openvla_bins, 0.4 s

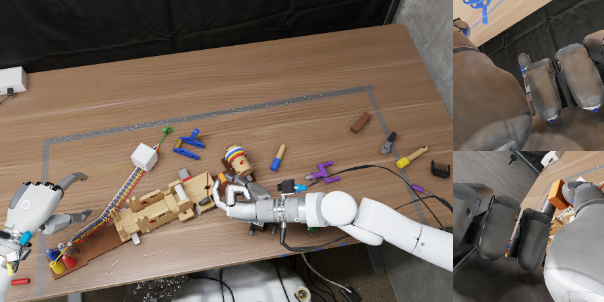R -10 67 1020, -55 -74 38, 84 -49 25, 9, tips -57 -154 228, -55 -171 229, -30 -145 134, -9 -147 131, 10 -154 122. L -331 103 978, 33 -6 94, -10 -99 -3, 66, tips -70 130 225, -69 209 226, -30 153 127, -9 155 123, 10 161 115. Camera 1131, 0 -47 -88

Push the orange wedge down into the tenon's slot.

97 157 134 127 127 128 0 128 128 128 128 128 128 128 128 128 128 128 128 128 128 128 158 129 139 105 118 167 214 126 124 128 126 133 127 128 128 128 128 128 128 128 128 128
